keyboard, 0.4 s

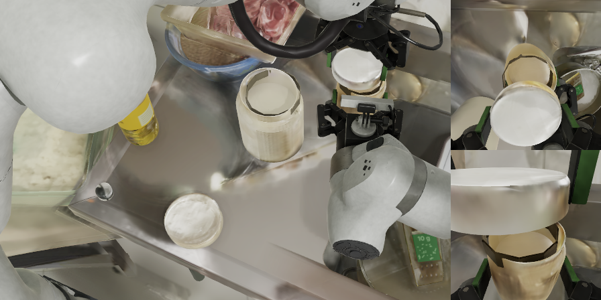R 160 856 603, 15 21 97, 99 0 -15, 87. L 145 761 591, 0 100 0, 92 0 -40, 88. Camera 891, -9 86 50, 99 11 0

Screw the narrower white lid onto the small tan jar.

R> d1 x28 L> x15
